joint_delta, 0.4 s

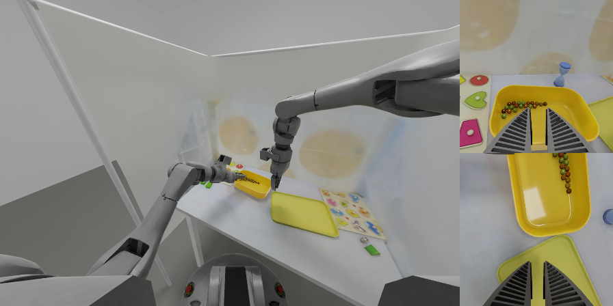R joints 47 -32 -128 -87 107 -70 3, 386 -210 127, 7 -7 -100, 72 -69 10, 18. L joints 53 13 16 -110 -16 64 -25, 487 -48 124, 58 -65 -49, -67 -72 17, 22. Base. Camera -126 24 592, 89 0 -46, 0 -100 0

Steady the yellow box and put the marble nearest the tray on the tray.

R500500500500500500500499 L500500500500500500500499 B520494512
